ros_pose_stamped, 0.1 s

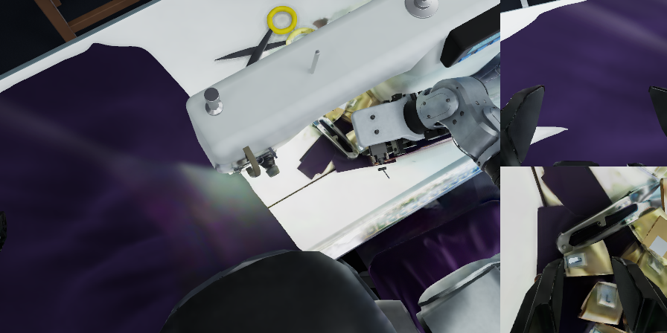R 221 -256 24, 21 41 -89, 96 -26 11, 37. L 347 293 107, 74 -28 -61, -33 -94 4, 82. Camera 108 4 723, 21 -11 -97, -47 -88 0
right_pose: {position: {x: 0.2205, y: -0.2559, z: 0.0236}, orientation: {x: -0.763, y: -0.601, z: -0.217, w: 0.096}}
right_gripper: {position: 0.0371}
left_pose: {position: {x: 0.3471, y: 0.2935, z: 0.1071}, orientation: {x: 0.887, y: -0.140, z: 0.430, w: 0.090}}
left_gripper: {position: 0.0818}

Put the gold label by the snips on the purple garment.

right_pose: {position: {x: 0.2217, y: -0.2521, z: 0.0475}, orientation: {x: -0.764, y: -0.600, z: -0.217, w: 0.097}}
right_gripper: {position: 0.0000}
